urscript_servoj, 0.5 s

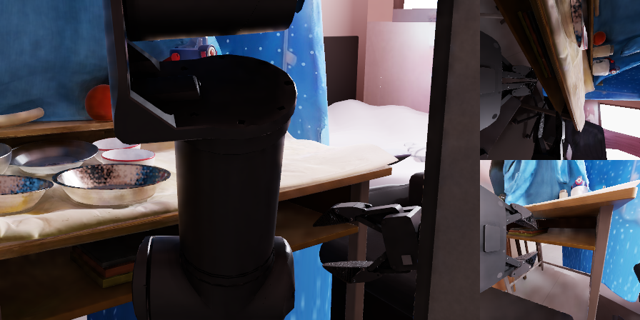R joints 35 -10 25 -60 -102 -13 58, 126 -170 17, 95 17 -28, -27 -5 -96, 62. L joints 22 16 -34 -58 -8 -43 -4, 164 -3 32, 62 -71 -33, -76 -66 0, 0. Camera -376 570 363, 66 -72 -23, -74 -68 0
servoj([0.6055, -0.1719, 0.4299, -1.0447, -1.7799, -0.2228, 1.0121]) # right
rq_move(84) # right
servoj([0.3925, 0.2788, -0.5878, -1.0090, -0.1480, -0.7488, -0.0698]) # left
rq_move(255) # left

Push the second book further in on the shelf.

servoj([0.4727, -0.1053, 0.5628, -0.9083, -1.8388, -0.3152, 1.0277]) # right
servoj([0.3487, 0.2369, -0.6152, -0.9157, -0.0878, -0.7922, 0.0828]) # left
